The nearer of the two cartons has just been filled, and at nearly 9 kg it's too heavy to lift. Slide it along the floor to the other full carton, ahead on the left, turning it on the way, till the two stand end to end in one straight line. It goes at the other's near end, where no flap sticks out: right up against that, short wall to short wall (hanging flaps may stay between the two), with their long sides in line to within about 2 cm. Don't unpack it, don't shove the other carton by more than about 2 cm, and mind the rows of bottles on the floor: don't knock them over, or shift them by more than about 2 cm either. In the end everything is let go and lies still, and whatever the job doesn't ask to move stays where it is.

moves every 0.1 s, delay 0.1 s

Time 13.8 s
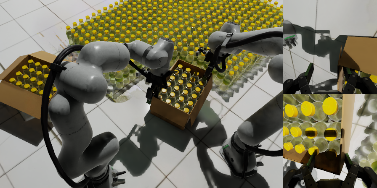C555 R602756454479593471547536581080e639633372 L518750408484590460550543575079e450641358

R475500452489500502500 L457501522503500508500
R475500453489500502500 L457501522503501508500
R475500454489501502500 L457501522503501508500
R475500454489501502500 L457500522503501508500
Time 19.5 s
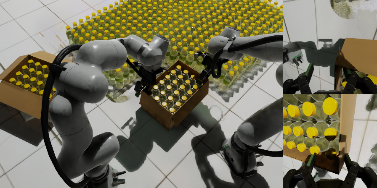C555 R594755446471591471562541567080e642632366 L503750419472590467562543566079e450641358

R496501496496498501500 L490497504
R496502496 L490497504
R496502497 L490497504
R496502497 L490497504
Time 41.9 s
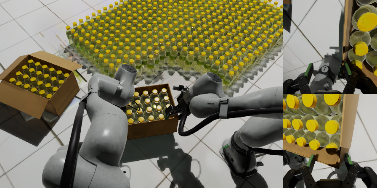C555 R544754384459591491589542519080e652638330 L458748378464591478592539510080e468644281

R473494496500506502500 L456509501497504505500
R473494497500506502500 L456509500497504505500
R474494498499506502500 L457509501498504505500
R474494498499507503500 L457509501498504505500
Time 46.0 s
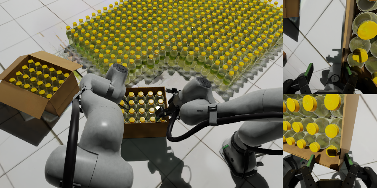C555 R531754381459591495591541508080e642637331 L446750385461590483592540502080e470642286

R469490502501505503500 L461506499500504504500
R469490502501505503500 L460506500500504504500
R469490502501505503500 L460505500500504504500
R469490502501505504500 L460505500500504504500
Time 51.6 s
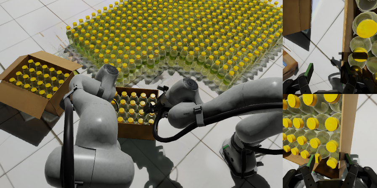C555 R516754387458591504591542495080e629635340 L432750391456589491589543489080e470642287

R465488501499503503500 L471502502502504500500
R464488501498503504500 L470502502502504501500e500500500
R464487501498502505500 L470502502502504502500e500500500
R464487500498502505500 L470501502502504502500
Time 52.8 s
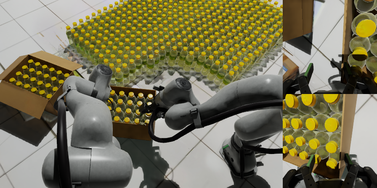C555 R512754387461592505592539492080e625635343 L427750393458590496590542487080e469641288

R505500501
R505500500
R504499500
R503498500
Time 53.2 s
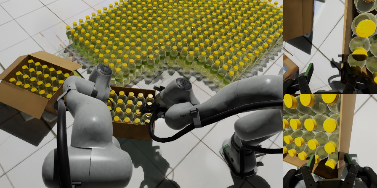C555 R513755387461592504592539492080e625635342 L427750393458590496590542487080e469641288

R501498500
R501498500
R501498499
R501498499
R497497500500500501500 L495501500
R493496501500501502500 L491502499500501501500
R488494501499501503500 L486502499
R484491502499501504500 L481501498500502502500
R481490502499502505500 L477501498500502502500
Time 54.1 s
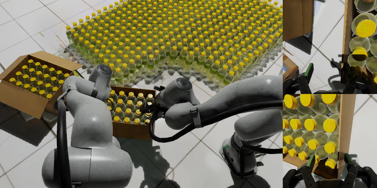C555 R512754387460592505591540492080e625635342 L427750393457590496590542487080e469641288

R480490502498502505500 L474500498500502503500
R477490502498502505500 L470500498500503503500
R473489502498502505500 L466500499501503503500
R471488502497502505500 L464500500501503502500
R469488502497501505500 L462500500501503503500
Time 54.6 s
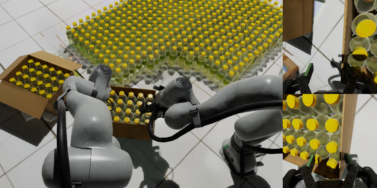C555 R511754387460591505591540492080e625635343 L427750394458591496590542487080e469641288

R469488501497501505500 L462500500502503503500
R469489501497501505500 L462500501502503503500e501498504
R470489501497501505500 L463500500502503503500e500498504
R470489501497501505500 L464500500502503503500
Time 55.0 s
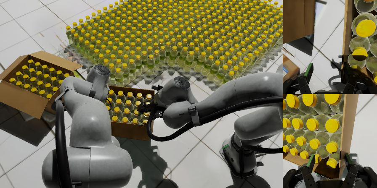C555 R509754387460591503591541492080e623634345 L424750395458591498590542486080e468641288

R471489501497501505500 L465500500501503503500
R472489501497501505500 L465500500501503503500
R472489501497501505500 L466500501501503502500
R472489501497501505500 L465501501501503502500
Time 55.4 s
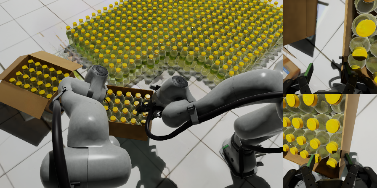C555 R507754387459591501591541492080e622634348 L422750395457590500590542485080e468641288

R471489501497502505500 L465501501502503502500
R471489501497502505500 L465501501502503502500
R471488501496501505500 L464501502502503502500
R471488501496501506500 L464501502502503502500
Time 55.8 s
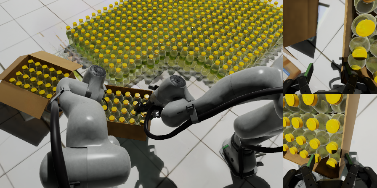C555 R505754387460592500591540491080e621634351 L421750396458591502590542484080e467641288

R471488501496501506500 L465501502502503503500
R471488501497501506500 L465500501502502503500
R471488501497501506500 L465501501502502502500e498496508
R471488501497502506500 L465501502502502502500e497496509
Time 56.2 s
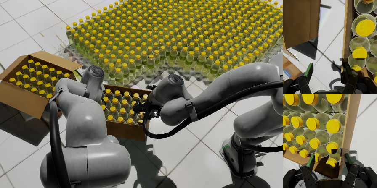C555 R503754387460592499591540491080e620634355 L419750397458590504589542484080e467640289

R471488501497502506500 L465501502502502502500
R500500500500500500500 L500500500500500500500
hold
L505500497
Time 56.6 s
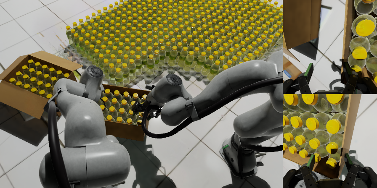C555 R503754387460592498591540491080e620634356 L418750397458590504589543484080e467640289

L504500497
R499499502 L504500498e500502495
R499499502 L504501499
R499499502 L505501499
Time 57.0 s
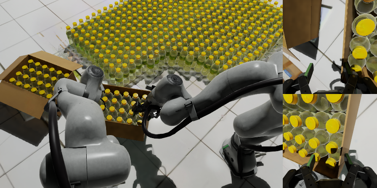C555 R503754386460592498591540491080e620634356 L418749397457590504589543484080e467640288

R499499501 L505501499
R499498501 L505501499
R495497502 L500502498
R491496504500501501500 L496504498
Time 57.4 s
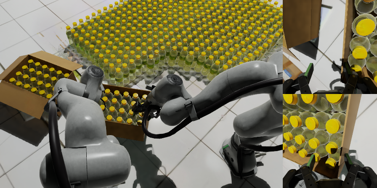C555 R503754386460592498591540491080e620634356 L418749397457590504589543484080e467640288

R486493505500502502500 L492503498
R482490504499503504500 L487502497501501500500
R478488504498503505500 L484502497
R475486504498503506500 L481501497
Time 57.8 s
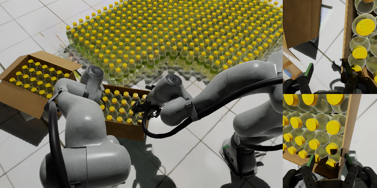C555 R503754387461592499592539491080e620634357 L418749397457590504589543484080e467640288

R472484504498502507500 L477500498
R468483504497501508500 L473500498502502501500
R466483504496501508500 L472500499502502501500
R465482504495501509500 L471500500503502501500e498498503
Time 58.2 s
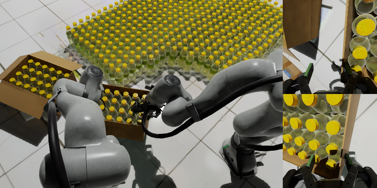C555 R502755387463593501592537491081e619634359 L418749397458591504589542484080e467640288

R465482504495501509500 L471500500503502501500e498498503
R465482504495501509500 L472500500502502501500
R500500500500500500500 L500500500500500500500
hold
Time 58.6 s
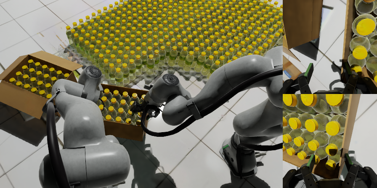C555 R501755388463593499593537491080e619634362 L417749397458591505589542484080e467640288

R505500500
R505499501
R504499502e501499488
R502498501
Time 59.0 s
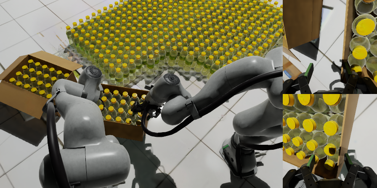C555 R502755388463593498592537490080e619634360 L417749397458590505589543484080e467640288

hold
hold
hold
hold
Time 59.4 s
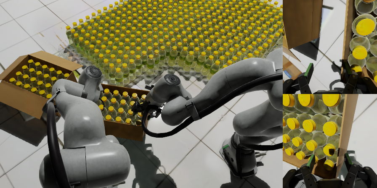C555 R503755388463593499592537491080e619634359 L417749397458590505589543484080e467640288

hold
hold
hold
hold
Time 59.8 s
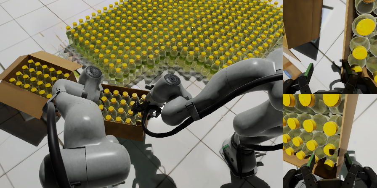C555 R503755388463593499592537491080e619634358 L417749397458590505589543484080e467640288

hold
hold
R504499507500501501500 L504498504
R509499514501502503500 L508496509501501500500
R508498513502502504500 L507502509
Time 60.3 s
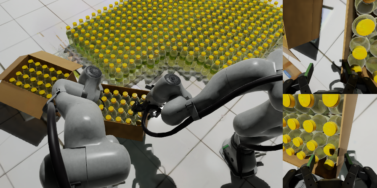C555 R503755389462592499592538489080e620634357 L417749398458590505589543485080e467640288

R507498510503502504500 L506509506501501501500
R503501505504502505500 L503513504
R500504503504501506500 L501515503502501500500
R497503502503500505500 L496512503
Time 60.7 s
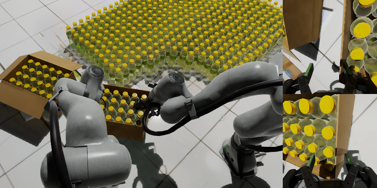C555 R504754390458591502590542486080e620634354 L418750399457590505589543485080e468640289

R493501502501499503500 L492508503
R487497502 L488505504
R481493503 L485503504501503500500
R476490503 L482502504501504500500
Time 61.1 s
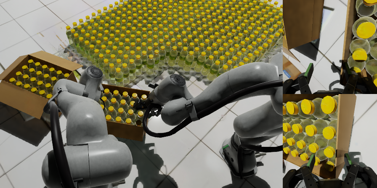C555 R503753391457590503590543488080e620634355 L417750398457590505589543486080e468640290

R473489503 L476500504501503500500
R472489502498499503500 L472499505501503500500e490494510
R467486502497499505500 L467499506501503501500e489493512
R466486502496499506500 L466498507501503501500
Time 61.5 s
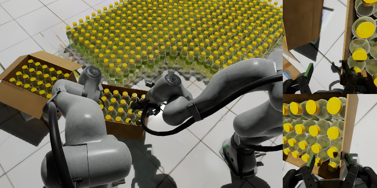C555 R501753391461592505591539488080e620634360 L416750399458591506590542485080e467640290

R466485502495499507500 L466498507501503502500
R467485502495499508500 L467498507500503503500
R467485502495498508500 L468498507500504503500
R468485502496498508500 L468498507500504503500
